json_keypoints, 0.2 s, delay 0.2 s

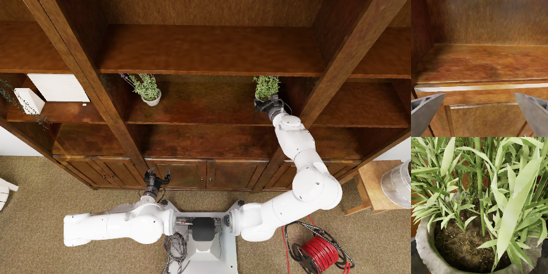R 606 -315 438, 90 15 -41, 16 -99 0, 75. L 361 255 70, 92 -15 -36, -14 -99 6, 86. Camera -148 -3 1350, 50 -1 -86, 0 -100 1
{"right": {"points": [498.5, -332.8, 487.8, 598.8, -268.5, 438.4, 613.9, -361.8, 437.9]}, "left": {"points": [250.2, 273.1, 113.1, 353.7, 202.8, 73.5, 368.2, 307.8, 67.3]}}

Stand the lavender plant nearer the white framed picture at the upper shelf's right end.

{"right": {"points": [498.1, -333.2, 474.2, 601.3, -289.2, 423.9, 609.9, -342.4, 423.8]}}
